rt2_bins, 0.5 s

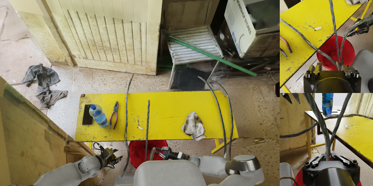R 347 -57 503, 42 81 -41, 90 -43 6, 13. L 298 161 633, 36 -40 -84, -76 -65 -2, 44. Camera 40 20 1912, 47 0 -88, -3 -100 -2

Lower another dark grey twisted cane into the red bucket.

0 152 129 66 127 145 116 255 128 128 128 128 128 128 127
